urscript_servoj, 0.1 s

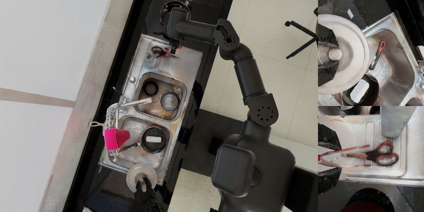R joints -79 -59 91 -56 -72 74 24, 409 -531 280, -4 6 -100, 3 -100 -7, 37. L joints 14 86 -16 -124 70 32 6, 360 298 264, 43 -30 -85, -57 -82 0, 27. Camera 374 -100 1532, 2 -5 -100, -95 -30 0
servoj([-1.3760, -1.0252, 1.5913, -0.9737, -1.2491, 1.2966, 0.4199]) # right
rq_move(155) # right
servoj([0.2505, 1.4938, -0.2839, -2.1676, 1.2200, 0.5564, 0.1055]) # left
rq_move(181) # left

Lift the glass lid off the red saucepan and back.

servoj([-1.3900, -1.0431, 1.5872, -1.0009, -1.2499, 1.3171, 0.4181]) # right
rq_move(154) # right
rq_move(255) # left
